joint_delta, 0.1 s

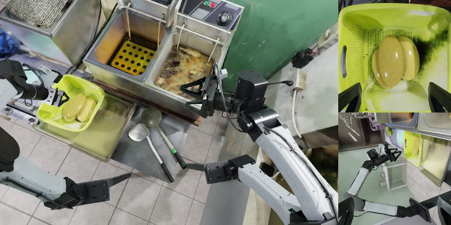R joints 9 59 41 -15 -52 68, 261 -126 426, 39 86 -33, -21 -27 -94, 98. L joints 18 117 79 -40 15 45, 415 389 216, 28 -18 -94, -49 -87 2, 78. Camera 69 -8 926, 28 -10 -96, -14 -99 6

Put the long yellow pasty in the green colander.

R500500500500500500501 L504505508503495508501
